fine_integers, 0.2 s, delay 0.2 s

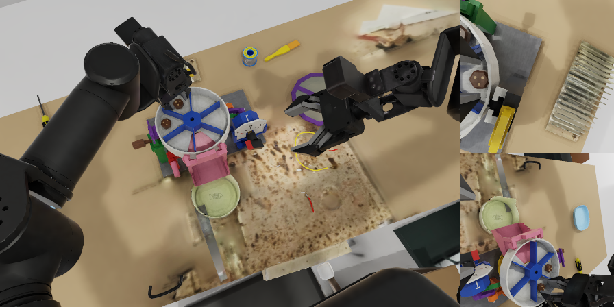R 356 -171 281, 24 68 -69, 95 -31 2, 71. L 576 8 177, 17 -6 -98, 30 -95 11, 31. Camera 167 39 822, 33 -14 -93, -38 -92 0
35591,-17112,28064,-20537,-14990,-8901,7139,57601,766,17654,30120,4725,2395,3112

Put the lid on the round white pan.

35785,-18138,26906,-21308,-14613,-9097,7209,57122,2316,21736,30024,4668,2437,3032
